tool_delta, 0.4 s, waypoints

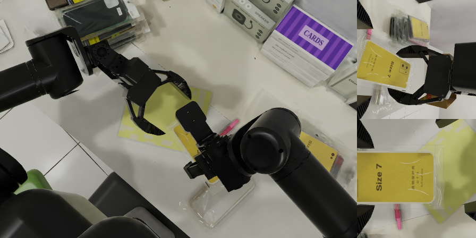R 70 909 51, -7 99 9, 82 0 57, 82. L 6 870 130, 74 39 -55, -59 -1 -81, 94. Camera 1025, 0 99 15, 100 0 0

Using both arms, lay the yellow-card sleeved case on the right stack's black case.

R515506493502500480484 L513505511483498508500
